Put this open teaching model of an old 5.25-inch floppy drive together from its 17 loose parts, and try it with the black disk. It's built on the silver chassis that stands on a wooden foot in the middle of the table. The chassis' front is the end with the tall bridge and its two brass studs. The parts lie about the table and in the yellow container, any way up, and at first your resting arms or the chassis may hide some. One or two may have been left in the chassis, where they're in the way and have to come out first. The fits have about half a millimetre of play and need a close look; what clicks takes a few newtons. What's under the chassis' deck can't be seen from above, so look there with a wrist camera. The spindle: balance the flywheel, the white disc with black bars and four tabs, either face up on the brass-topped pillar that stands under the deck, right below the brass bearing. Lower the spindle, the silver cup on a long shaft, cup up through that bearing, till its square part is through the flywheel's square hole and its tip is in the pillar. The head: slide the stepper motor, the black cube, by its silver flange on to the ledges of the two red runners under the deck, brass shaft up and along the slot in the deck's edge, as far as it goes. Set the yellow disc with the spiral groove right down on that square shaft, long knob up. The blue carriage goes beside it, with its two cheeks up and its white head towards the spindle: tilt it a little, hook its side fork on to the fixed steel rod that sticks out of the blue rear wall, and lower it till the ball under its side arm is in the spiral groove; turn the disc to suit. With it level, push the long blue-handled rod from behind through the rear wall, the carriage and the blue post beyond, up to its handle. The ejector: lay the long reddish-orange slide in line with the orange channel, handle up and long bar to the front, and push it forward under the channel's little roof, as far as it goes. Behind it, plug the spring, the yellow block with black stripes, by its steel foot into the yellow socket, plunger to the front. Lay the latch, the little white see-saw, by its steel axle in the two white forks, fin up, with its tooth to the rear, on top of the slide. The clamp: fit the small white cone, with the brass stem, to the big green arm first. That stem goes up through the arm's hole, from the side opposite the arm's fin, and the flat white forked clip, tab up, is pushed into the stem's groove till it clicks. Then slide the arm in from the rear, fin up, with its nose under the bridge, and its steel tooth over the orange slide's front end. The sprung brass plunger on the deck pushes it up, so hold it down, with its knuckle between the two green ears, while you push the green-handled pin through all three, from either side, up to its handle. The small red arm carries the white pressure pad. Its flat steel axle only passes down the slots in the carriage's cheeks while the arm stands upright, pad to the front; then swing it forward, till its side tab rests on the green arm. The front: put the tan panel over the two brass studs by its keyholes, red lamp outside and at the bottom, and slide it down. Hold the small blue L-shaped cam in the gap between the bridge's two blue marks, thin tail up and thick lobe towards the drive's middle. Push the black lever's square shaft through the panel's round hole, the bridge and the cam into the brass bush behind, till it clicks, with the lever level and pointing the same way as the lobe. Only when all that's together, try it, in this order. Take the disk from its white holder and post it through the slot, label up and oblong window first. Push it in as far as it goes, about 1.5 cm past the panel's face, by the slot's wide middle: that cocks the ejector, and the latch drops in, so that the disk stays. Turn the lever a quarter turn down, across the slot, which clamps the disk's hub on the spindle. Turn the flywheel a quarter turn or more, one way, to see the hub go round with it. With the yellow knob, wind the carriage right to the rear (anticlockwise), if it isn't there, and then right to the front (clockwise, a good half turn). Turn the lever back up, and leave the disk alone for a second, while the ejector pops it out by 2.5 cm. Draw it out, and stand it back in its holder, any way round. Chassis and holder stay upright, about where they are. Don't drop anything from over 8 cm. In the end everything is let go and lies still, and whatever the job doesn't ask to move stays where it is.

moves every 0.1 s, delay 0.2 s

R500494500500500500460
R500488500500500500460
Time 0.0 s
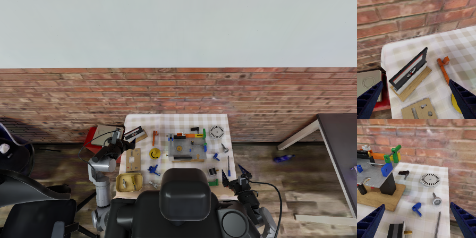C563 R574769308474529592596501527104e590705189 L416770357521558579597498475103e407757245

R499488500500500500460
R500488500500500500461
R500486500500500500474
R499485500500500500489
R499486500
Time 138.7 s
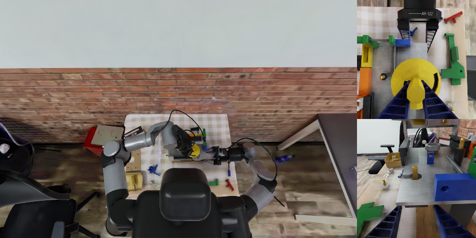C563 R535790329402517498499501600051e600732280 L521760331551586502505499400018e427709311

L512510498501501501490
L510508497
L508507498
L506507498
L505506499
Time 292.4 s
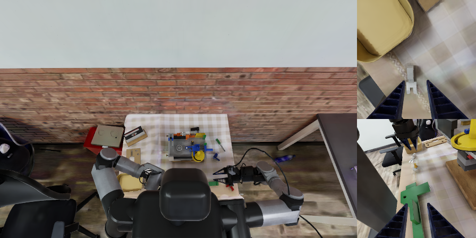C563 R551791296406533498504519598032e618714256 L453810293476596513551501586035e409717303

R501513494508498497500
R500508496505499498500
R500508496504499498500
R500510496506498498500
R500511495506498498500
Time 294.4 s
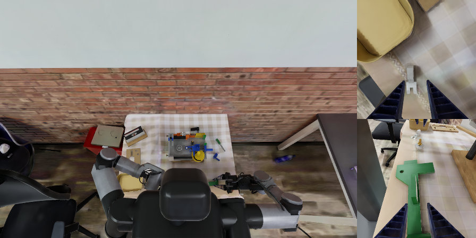C563 R552807290410544503496487599032e617718250 L453810293476596513551501586035e409717303

R501505499
R502505499502500499500
R501505499
R501503499
hold
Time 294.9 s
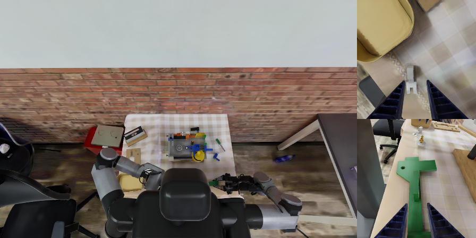C563 R552809290411545503495483598032e617719249 L453810293476596513551501586035e409717303

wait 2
R497503500501500498500
R493504500
R490502499501500499500
R493502499
R493501498500500499500
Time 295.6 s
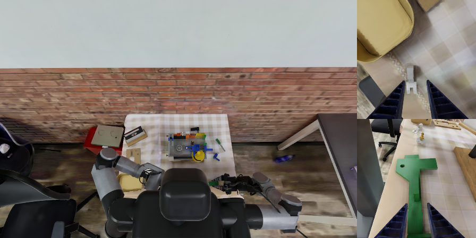C563 R551811290412547505495481598032e617719249 L453810293476596513551501586035e409717303

R493502499
R493502498501500499500
R493502499
R493501499
R495501499
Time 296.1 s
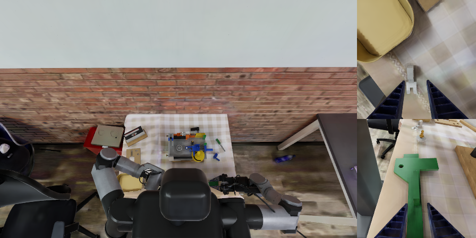C563 R548812290413549506495480598032e617719248 L453810293476596513551501586035e409717303

R495501500
R495501501
R494501501
R496500500
R495500500
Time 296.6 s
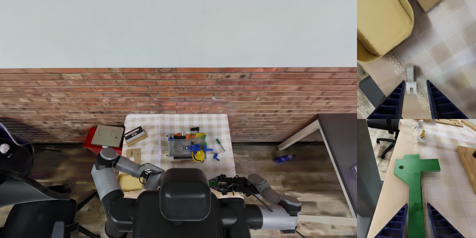C563 R546813290413549506495480598032e616720248 L453810293476596513551501586035e409717303

R494501501
R493501501
R495501500
R495501500
R495501501
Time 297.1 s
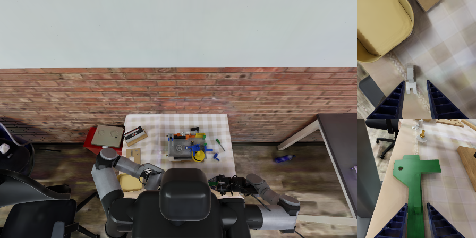C563 R544814290413549506495480598032e616721249 L453810293476596513551501586035e409717303

R495501501
R496500500500500500467
R498499500500500500467
R499499500500499500481
R500499500500499500491
